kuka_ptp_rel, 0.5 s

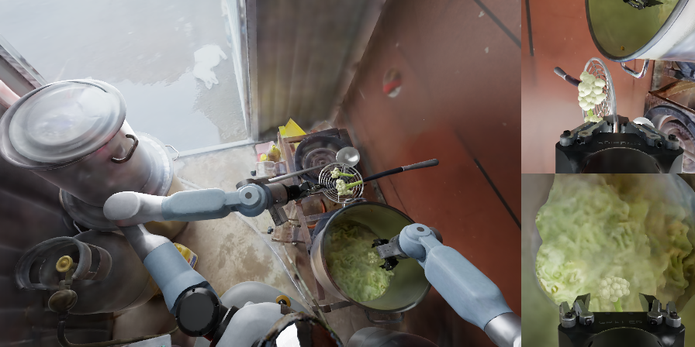R joints -113 -51 63 101 24 2 -53, 449 -236 97, 0 0 -100, 74 67 0, 70. L joints 151 19 -128 -128 3 16 31, 511 73 327, 69 -57 -44, -30 33 -90, 7. Camera 92 92 1155, 39 21 -90, 48 -88 0

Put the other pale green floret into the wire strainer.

R: PTP_REL {A1 -2.87, A2 -0.49, A3 -0.30, A4 -0.77, A5 -1.44, A6 -0.15, A7 2.35}
R: GRIP(28.7)
L: GRIP(0.0)
